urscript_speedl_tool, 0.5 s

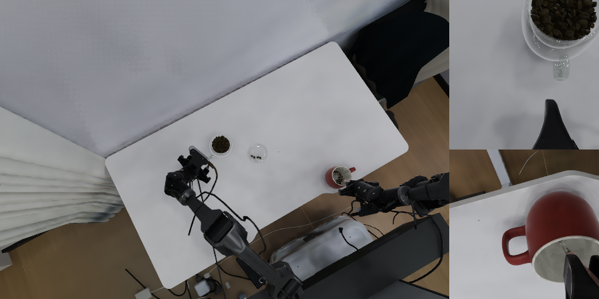R 486 1205 128, -5 95 32, -98 2 -20, 11. L -87 1218 215, 36 81 45, 78 0 -62, 45. Camera 1335, 0 98 22, 100 0 0

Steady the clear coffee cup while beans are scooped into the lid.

speedl(in_tool([0.000, -0.001, 0.001, 0.00, 0.00, 0.00]), a=5) # right
rq_move(255) # right
speedl(in_tool([0.000, 0.000, 0.000, 0.00, 0.00, 0.00]), a=5) # left
rq_move(140) # left
